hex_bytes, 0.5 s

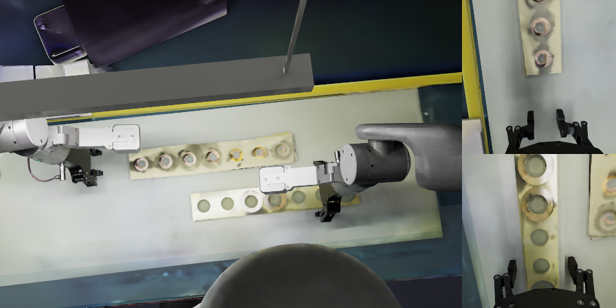R 162 1089 168, -18 98 -2, -10 0 100, 70. L -249 1067 220, 25 97 2, 10 0 -99, 31. Camera 1118, 0 98 22, 100 0 0

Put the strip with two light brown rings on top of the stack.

7DF80688E800800800000800800800800800800946
